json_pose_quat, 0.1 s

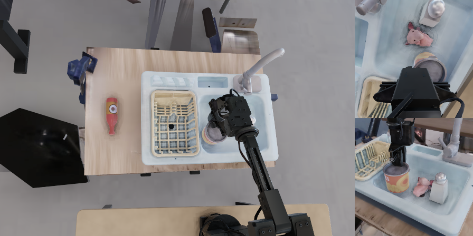R 301 29 80, 0 -1 -100, -93 -36 1, 7. Camera 141 255 759, 23 -17 -96, -1 -98 18
{"arm": {"position": [0.301, 0.029, 0.080], "rotation": [0.007, 0.824, -0.566, 0.003], "gripper": 0.007}}

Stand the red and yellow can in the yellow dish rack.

{"arm": {"position": [0.302, 0.029, 0.085], "rotation": [-0.006, 0.823, -0.567, 0.017], "gripper": 0.000}}
